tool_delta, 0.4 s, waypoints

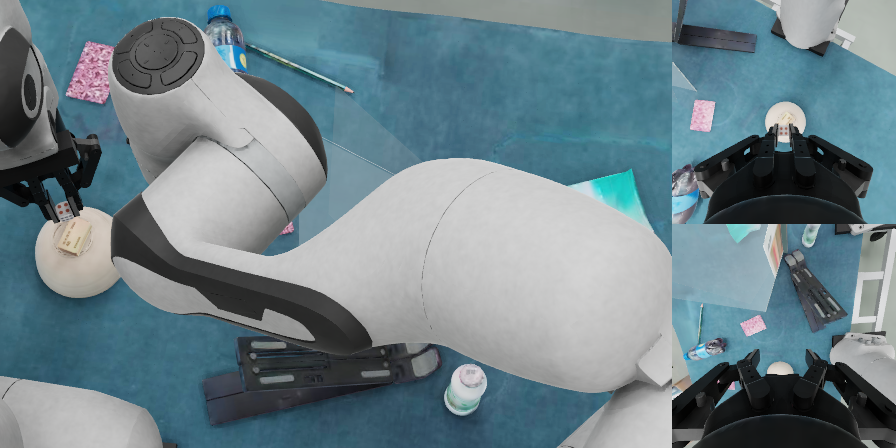R -127 985 379, 0 100 -1, -18 -1 -98, 72. L -310 1091 439, 9 95 -29, -94 -2 -34, 16. Camera 1219, 0 93 36, 100 0 0

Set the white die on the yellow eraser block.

R495498500500500500499 L504503525502500502484
